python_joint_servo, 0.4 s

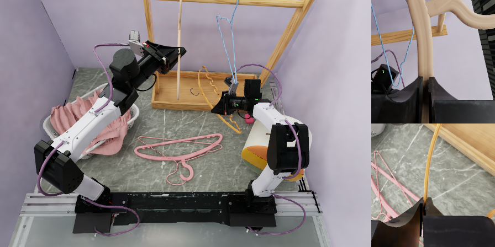R joints 4 98 63 -13 -47 -4, 386 -157 145, 42 76 -49, 59 -64 -49, 5. L joints -32 86 82 13 11 -82, 378 4 480, 74 -65 17, -24 -2 97, 8. Camera -186 10 966, 52 -4 -86, 0 -100 4
right.servo_j([0.068, 1.705, 1.106, -0.231, -0.829, -0.070])
right.gripper.move(0.005)
left.servo_j([-0.557, 1.502, 1.439, 0.222, 0.188, -1.429])
left.gripper.move(0.008)

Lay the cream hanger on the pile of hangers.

right.servo_j([0.147, 1.687, 1.062, -0.485, -0.904, -0.567])
right.gripper.move(0.000)
left.servo_j([-0.557, 1.475, 1.419, 0.232, 0.185, -1.415])
left.gripper.move(0.000)
